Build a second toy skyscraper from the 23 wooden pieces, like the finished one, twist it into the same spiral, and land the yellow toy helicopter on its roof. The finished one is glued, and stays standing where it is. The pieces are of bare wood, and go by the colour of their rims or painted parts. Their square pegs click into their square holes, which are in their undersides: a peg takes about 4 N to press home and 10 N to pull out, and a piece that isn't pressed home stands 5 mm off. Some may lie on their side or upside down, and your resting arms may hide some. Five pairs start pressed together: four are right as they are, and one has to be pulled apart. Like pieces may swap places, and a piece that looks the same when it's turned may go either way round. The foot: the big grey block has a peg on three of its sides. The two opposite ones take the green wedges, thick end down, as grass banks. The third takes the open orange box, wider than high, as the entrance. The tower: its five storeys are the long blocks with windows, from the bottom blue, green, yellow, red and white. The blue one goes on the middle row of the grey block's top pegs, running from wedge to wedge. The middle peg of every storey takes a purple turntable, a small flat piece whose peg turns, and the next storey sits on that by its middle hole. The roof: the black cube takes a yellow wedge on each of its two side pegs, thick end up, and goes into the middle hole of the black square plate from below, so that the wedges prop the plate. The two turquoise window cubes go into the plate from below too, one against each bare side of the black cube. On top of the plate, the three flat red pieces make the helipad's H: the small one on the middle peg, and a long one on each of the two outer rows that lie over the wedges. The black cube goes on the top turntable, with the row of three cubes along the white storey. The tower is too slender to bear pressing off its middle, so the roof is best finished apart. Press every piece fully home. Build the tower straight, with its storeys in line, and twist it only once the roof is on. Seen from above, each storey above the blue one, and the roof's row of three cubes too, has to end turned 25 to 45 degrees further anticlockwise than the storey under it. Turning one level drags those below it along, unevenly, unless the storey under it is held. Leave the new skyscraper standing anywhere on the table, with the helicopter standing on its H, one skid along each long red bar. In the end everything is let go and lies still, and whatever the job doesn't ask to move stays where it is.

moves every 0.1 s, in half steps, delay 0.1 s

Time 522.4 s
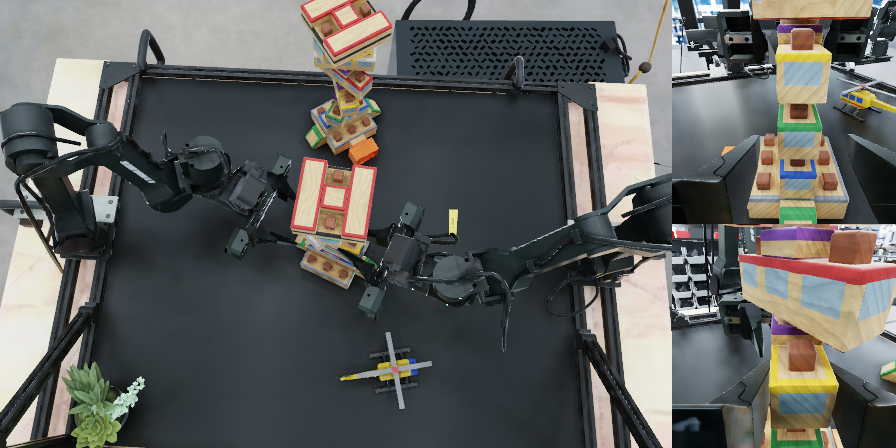C574 R500704304410513542543501590031 L484714311590514459458500409056

hold
hold
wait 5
L507500496
L514502493
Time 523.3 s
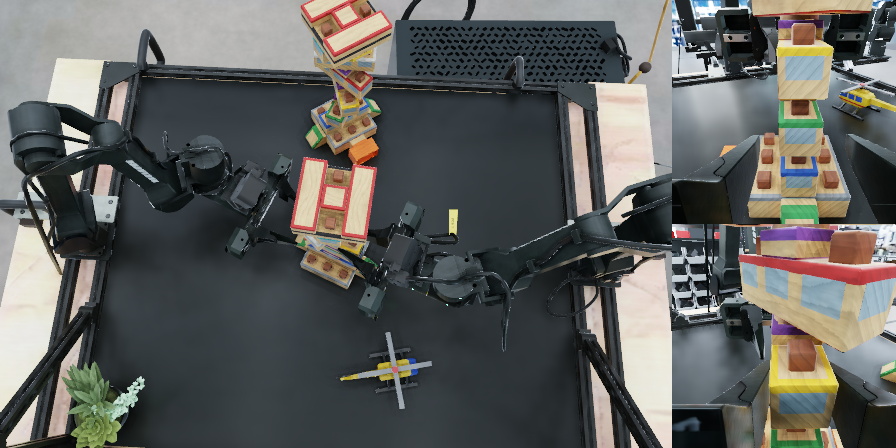C574 R500704304410513542543501590031 L484715311590513458458500409056

L512500495
L511500497
L514502495
L514502493
